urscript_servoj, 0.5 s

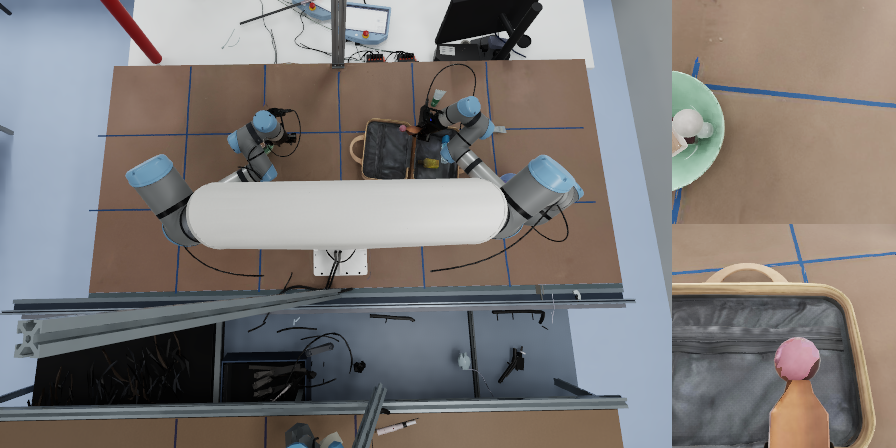R joints 59 -82 100 -48 137 -18, 510 -359 176, 15 43 -89, 98 -18 8, 35. L joints -42 -111 -118 -89 -114 -67, 454 244 206, 15 -9 -99, 6 -99 10, 52. Camera -175 29 1620, 18 0 -98, -3 -100 0
servoj([1.0272, -1.4251, 1.7514, -0.8297, 2.3918, -0.3072]) # right
rq_move(152) # right
servoj([-0.7338, -1.9447, -2.0639, -1.5558, -1.9826, -1.1676]) # left
rq_move(104) # left

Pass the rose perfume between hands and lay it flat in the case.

servoj([1.1608, -1.5798, 1.7667, -0.9617, 2.3537, -0.6287]) # right
rq_move(255) # right
servoj([-0.7273, -2.0042, -2.0564, -1.0857, -1.8831, -0.9274]) # left
